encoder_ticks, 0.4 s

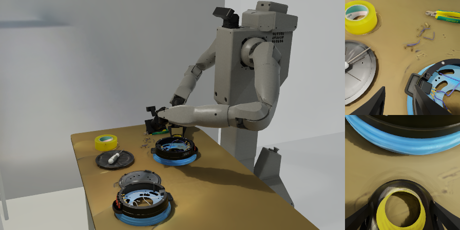R joints -9 -57 51 119 -18 -43 26, 358 -118 26, 16 47 -86, 95 -32 0, 66. L joints 47 50 -65 -96 35 23 44, 582 68 177, 11 -76 -64, -99 -14 -1, 33. Camera 1059 1696 882, -33 -88 -34, -94 35 0
1949,1401,2628,3397,1846,1553,2339,66,2586,2616,1306,961,2452,2308,2550,33

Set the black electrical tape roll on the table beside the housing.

1943,1401,2635,3395,1840,1556,2337,32,2583,2615,1307,960,2453,2310,2550,33
